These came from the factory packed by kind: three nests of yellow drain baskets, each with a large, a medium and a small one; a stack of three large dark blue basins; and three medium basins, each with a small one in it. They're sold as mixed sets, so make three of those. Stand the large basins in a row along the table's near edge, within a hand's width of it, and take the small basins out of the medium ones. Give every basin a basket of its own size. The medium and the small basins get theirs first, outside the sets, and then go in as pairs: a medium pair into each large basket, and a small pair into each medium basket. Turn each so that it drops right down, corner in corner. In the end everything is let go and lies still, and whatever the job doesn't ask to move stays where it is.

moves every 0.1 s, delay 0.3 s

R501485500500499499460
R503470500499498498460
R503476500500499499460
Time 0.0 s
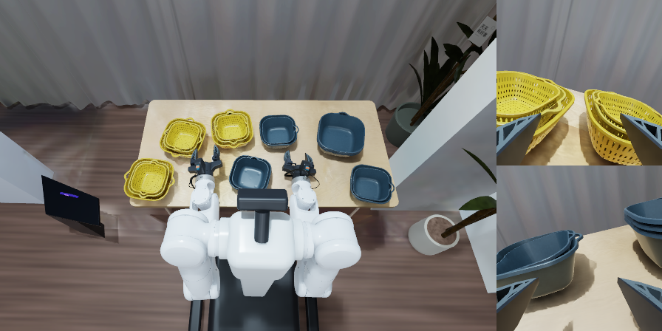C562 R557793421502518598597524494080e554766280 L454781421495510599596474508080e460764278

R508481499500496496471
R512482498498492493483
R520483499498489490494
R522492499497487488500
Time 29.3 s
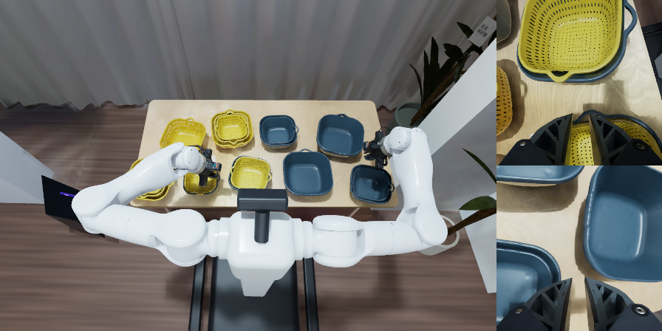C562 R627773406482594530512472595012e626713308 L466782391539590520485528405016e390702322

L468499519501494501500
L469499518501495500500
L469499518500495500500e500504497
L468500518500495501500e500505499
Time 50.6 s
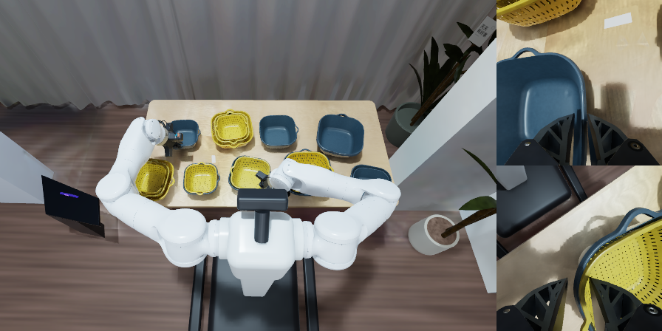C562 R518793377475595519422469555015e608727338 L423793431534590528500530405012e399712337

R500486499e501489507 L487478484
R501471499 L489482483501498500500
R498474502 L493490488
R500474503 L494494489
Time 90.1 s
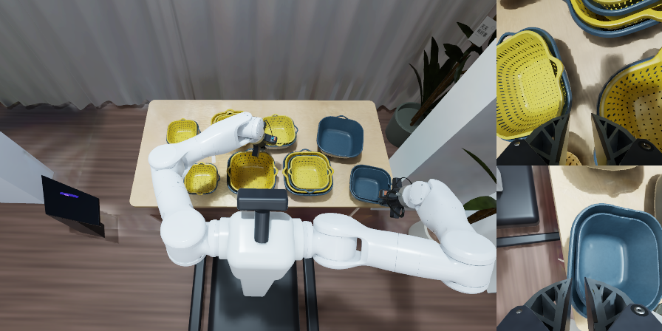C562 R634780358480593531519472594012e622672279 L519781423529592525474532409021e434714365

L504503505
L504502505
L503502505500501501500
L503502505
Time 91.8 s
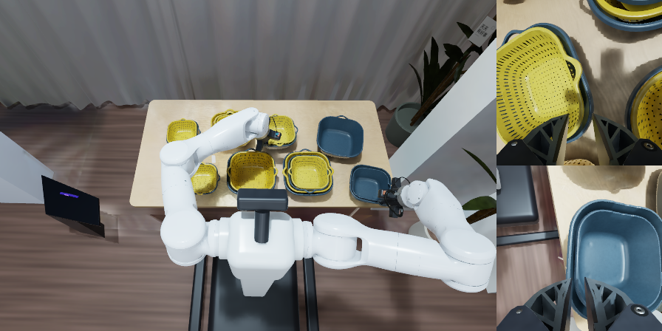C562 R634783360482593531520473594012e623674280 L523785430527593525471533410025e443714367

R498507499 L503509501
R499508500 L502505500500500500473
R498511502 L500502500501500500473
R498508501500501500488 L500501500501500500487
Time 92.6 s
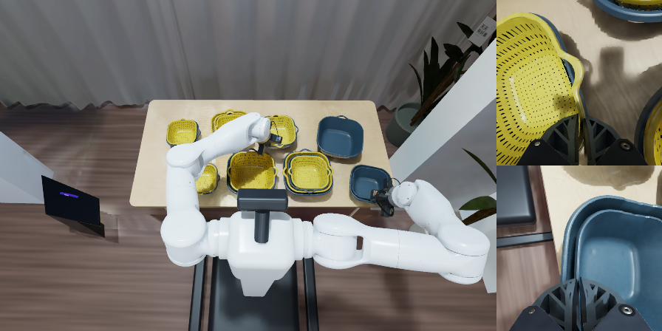C562 R631791363482593531520472594002e625679284 L525793430527593524471532410004e446717367

R499484499 L499463499
R499467499 L496452493
R499459505 L494457492
R496461507 L492473489
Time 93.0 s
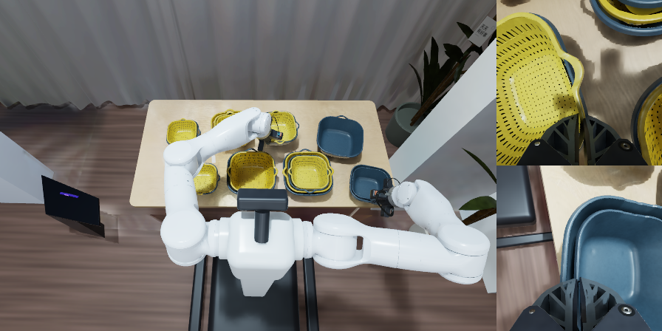C562 R631791362482593531520473594002e625678284 L524784430527593524471532410004e444714368

R495462507 L490484484500501500497
R497477505 L494489491
R490483510501498500498e498494501 L491492486
R480481515e499496504 L486493476500501500497
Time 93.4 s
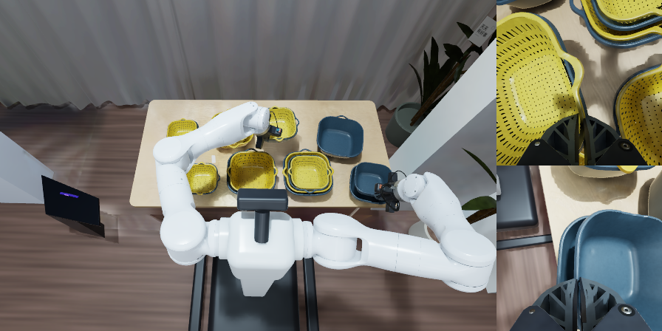C562 R630774363481594530521474594002e622672279 L521770424527593524470532410004e437708367

R474484520500498500498 L483495470
R471491521501497501498 L482498470500501500497e473506485
R469497522501497502498 L483500469e474507484
R470499521501497501498 L483500469500501499497
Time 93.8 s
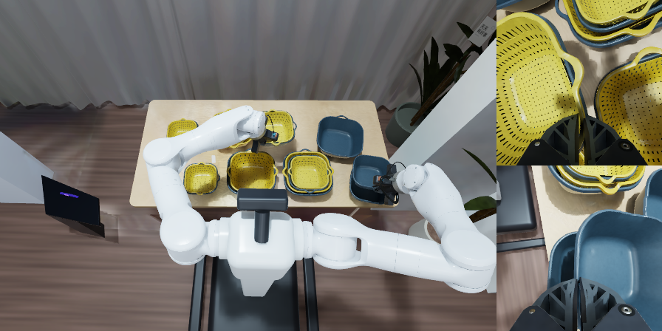C562 R625768367481593530520473594002e621671279 L517768417527593524469532410004e430707365

R469499521501497501498 L482499469500502499497
R470499521500497501498 L482499470
R470499522500497501498 L482500469500501500497
R469499523501497502498 L483500469
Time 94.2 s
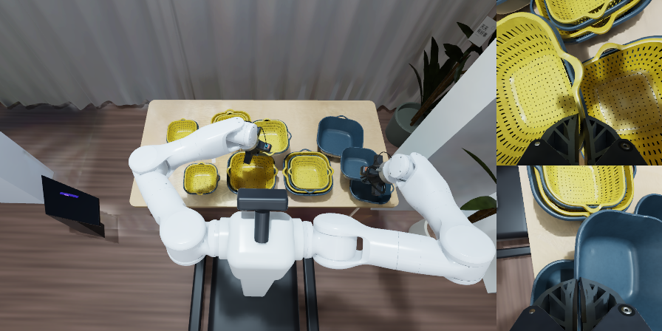C562 R613767376479593530517473595002e624676284 L510768405527593524467532411004e420709359

R469498522501497502498 L482499469500501500497
R470499522 L482499469
R470498523501497501498 L482499469500501500497
R469498522501497502498 L483500469
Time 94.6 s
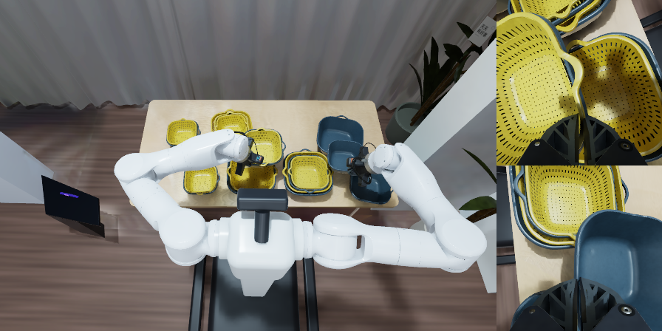C562 R602767385477593529514474595002e627685291 L502768393528593523466532412004e410708352

R470497523501498502498 L484500472500501500497
R470497523501498501498 L485500474
R470497524502498502498 L491499485
R470497523502497502498 L497499495
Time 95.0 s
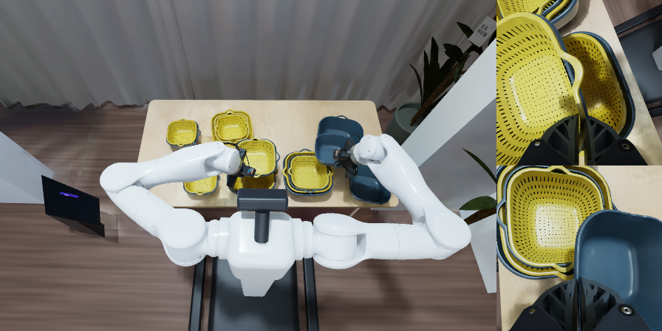C562 R590767394475593528511474596002e628698301 L495768381528593523464532412004e402708344

R471498522
R470498522500498502498
R470498522500497502498
R471498523
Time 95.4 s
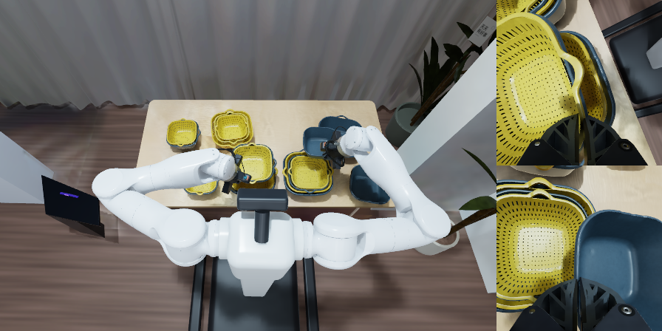C562 R579767403473592528508473596002e626710312 L492768376528593522464532412004e399707339

R470498522501498501498
R470498522501497501498
R471498522500498501498
R470498522500498501498
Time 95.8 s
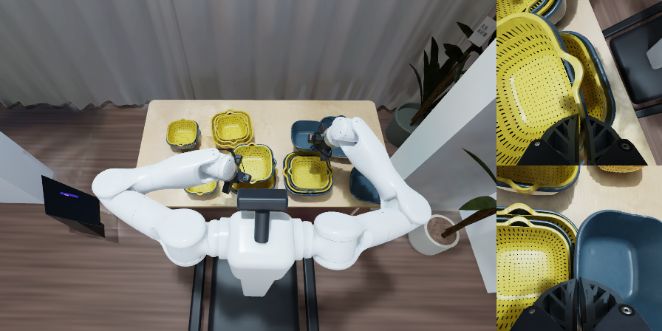C562 R567767412471592527506473596002e620717324 L492768376528593522464532412004e399707339

R471500521501498501498
R471501521501498501498e482497524
R473507521500498501498e482497523
R475511520500498501498
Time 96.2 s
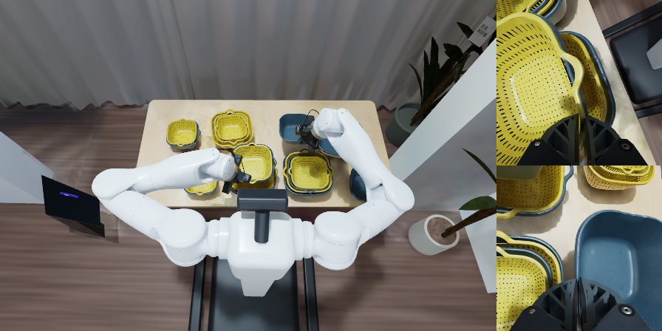C562 R555767421469591527503473596002e612721336 L492768376528593522464532412004e399707339

R479520516
R484524512
R491518506500499500498
R496516502
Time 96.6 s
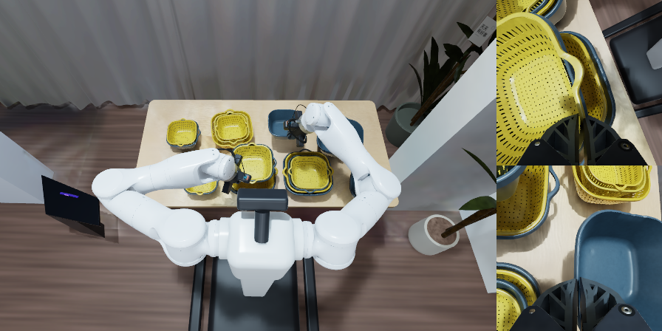C562 R543771430466590526501472596002e604722345 L492768376528593522464532412004e399707339

R499517502
R499518500
R499515500
R500512501
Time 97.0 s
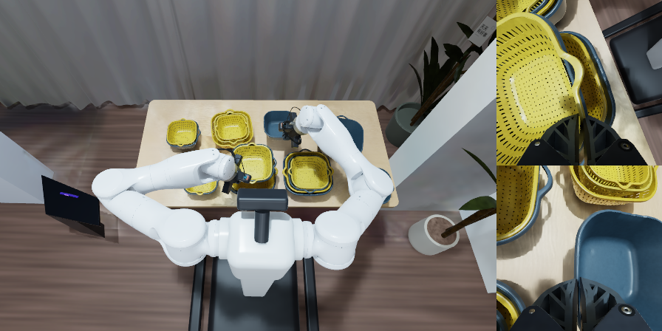C562 R541779432466590526500472596002e601724346 L492768376528593522464532412004e399707339

R500510500
R499508500
R499508500
R499508501
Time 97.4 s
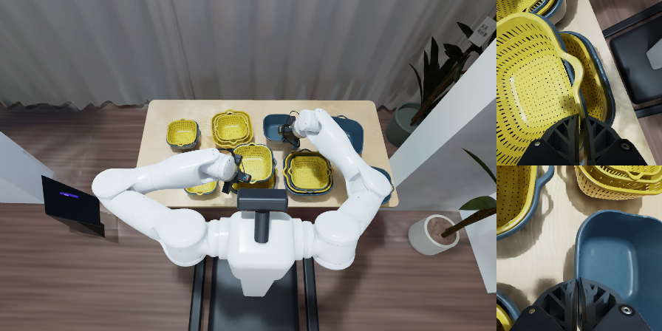C562 R541783432466590526500472596002e600726346 L492768376528593522464532412004e399707339

R500508501
R499505500
R500502500
hold
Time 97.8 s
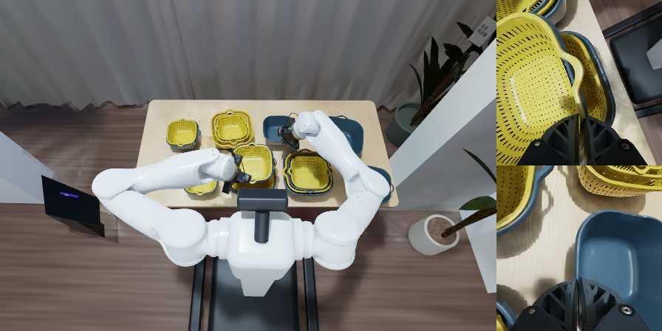C562 R541786432466590526500472596002e600727346 L492768376528593522464532412004e399707339

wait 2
R498499501502501500498 L500510500
R497499502504503500498 L500520500
R497503501503503500498 L499526499
R498508501502502499498 L499527499
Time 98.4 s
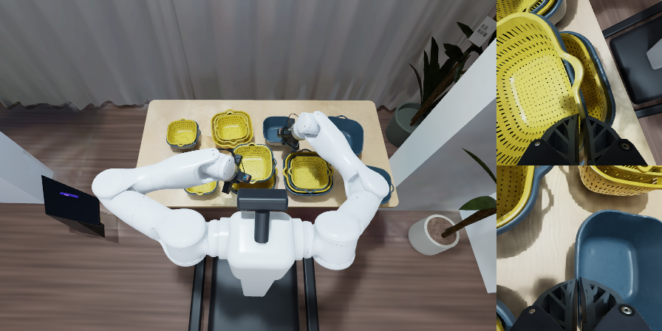C562 R541787432466590527500472596002e599728346 L492768376528593523464532413004e399707339

R499512500 L500527499
R498516499 L500526499
R500514499 L500523498
R500510499 L500520498
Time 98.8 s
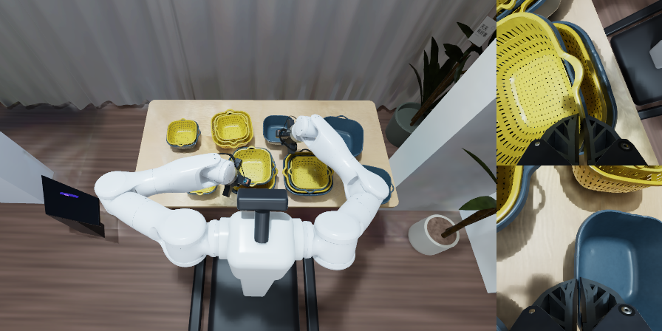C562 R540789433468589532503468595002e600729345 L492777376528593523464533413004e399710338

R500505500500500500514 L501515499
R500503499500500500510 L501510499
R503493496500500500506 L500505500500500501514
R505481493 L500503500500500501508
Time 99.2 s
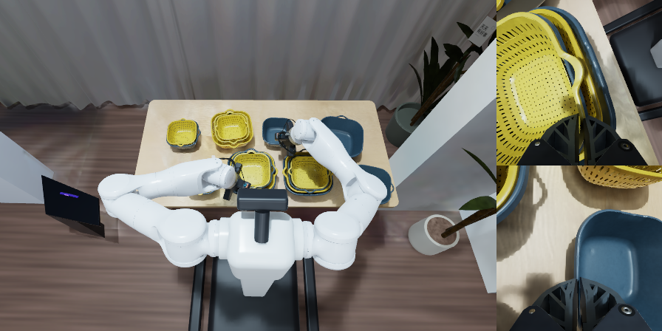C562 R540793433468589532503467594003e599731344 L492786376528593523464532412004e399714338

R494478496 L495491497500500500505
R481481499500498500500 L489479494
R471487500499497501500 L478481495500500500509
R470491502499497500500 L469488496500500501509
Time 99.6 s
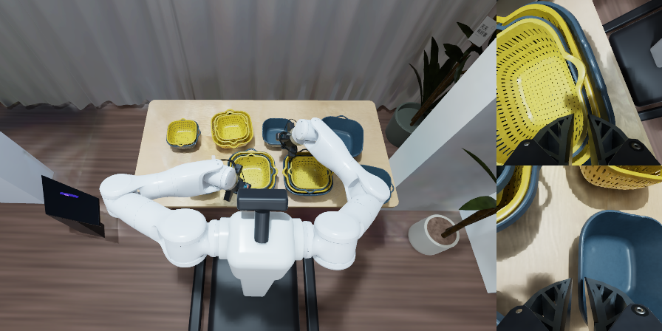C562 R540790431468589531504468595012e600730344 L491787375528593522464532412013e399714337

R469494502 L463497496500498501505
R469495503500498500500 L463500497
R469496502499497500500 L462504496
R470496502499497500500 L463504496499498501500
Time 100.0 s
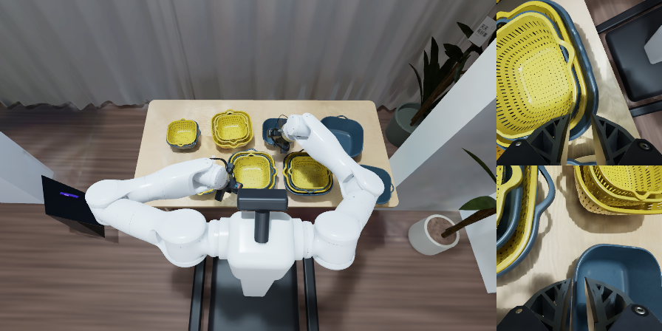C562 R529785432467590529501469595012e595729348 L482781373528593522464532412020e393708329

R469495503 L463505496498497501500
R470496503499498500500 L462505496499497501500
R469496502499497500500 L461505496
R470495503500497500500 L461506496
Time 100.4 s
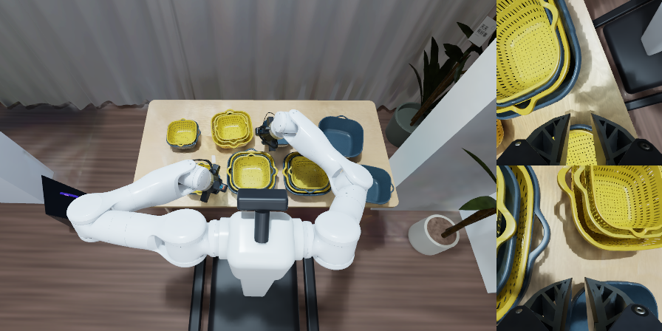C562 R516784433466590527497470595012e587729354 L468782373528593522465532412020e388701315

R470495503499497500500 L461506496499498501500
R472496503 L464505496499497501500
R482497502 L476504498
R485498501500499500500 L481503498
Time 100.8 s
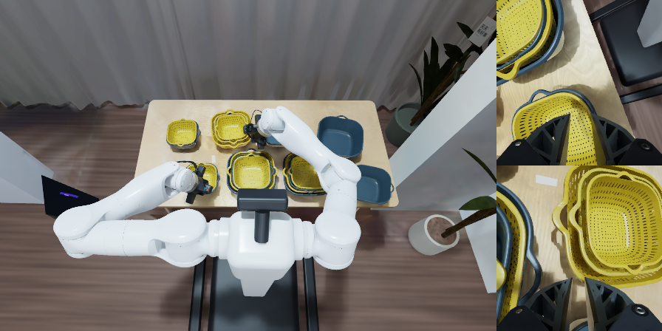C562 R502782434464590524493471596012e577728359 L452783372527594522466531411020e386695303

R485498503 L482503497
R483497502500498500500 L481503497
R487497502 L484503498e501491496
R490498501 L487503498e501492498
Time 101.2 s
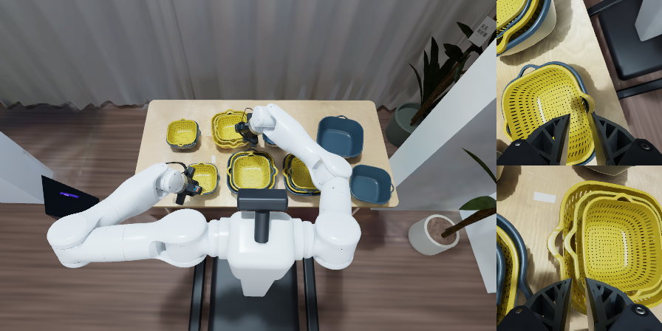C562 R496782435464590523492472596012e571726361 L445784371527594523467531411020e386692298

R492498501 L489504495
R493498501500499500500 L491503497
R493498502 L491502499499499500500
R493499501 L491502499
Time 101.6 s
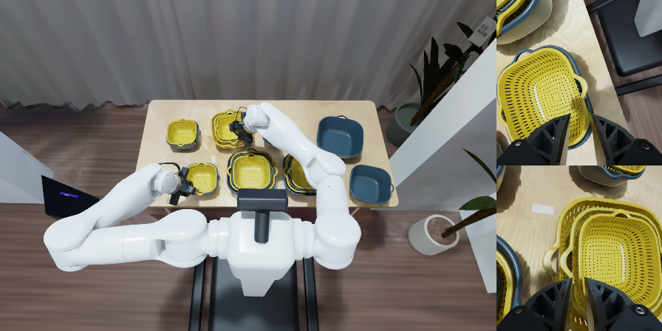C562 R490781436463590523490472596012e566725362 L439785371526594523467531411020e386689295

R493499501 L491502499
R496499501 L494502498
L498501498
hold
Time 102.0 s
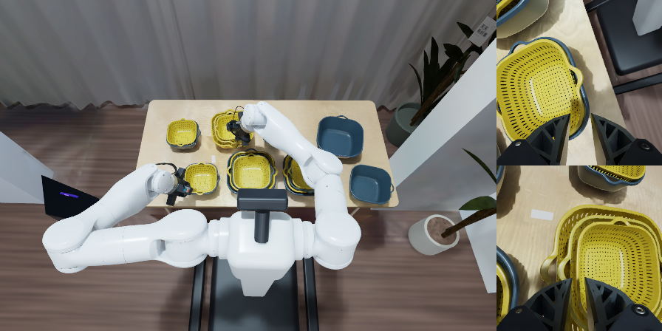C562 R487781436463590522490472595012e564725363 L436785371526594523468531410020e386689294

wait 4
R497507502498499499500 L500509501498499499500
R495515504497498499500 L500518504496499499500
R495517503 L503519505
R496515503 L505516504
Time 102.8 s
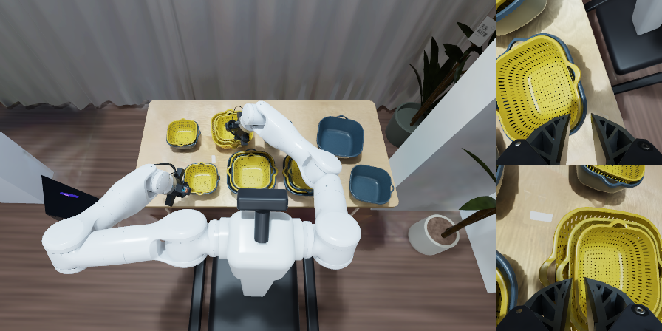C562 R487781437463590522489472595012e562724363 L435786371526594522469530410020e386689294

R496511501 L504512503
R497509500 L503509502
R498506500500500500488 L502505501500501500480
R499503499500500500488 L501502501500501500480
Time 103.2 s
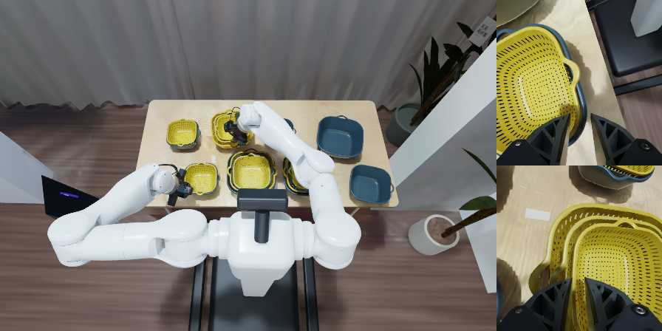C562 R485786438463591520488474596012e557724364 L436792372527594519470527409020e386692299

L500501501501500500492
L500501501501500500495
R500488499 L500486500500500500495
R500475499 L500471500500501500495
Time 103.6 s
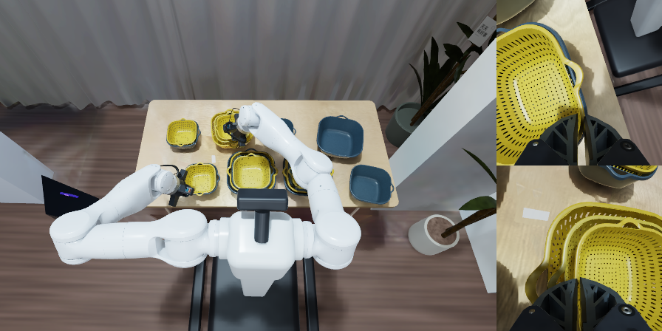C562 R484788439463591520488474596002e555724364 L437794373527594519469527409005e386693300

R505463501 L502454504
R511459501500501501498 L503447505
R518468501 L511455507
R522477500501501500498 L519465508
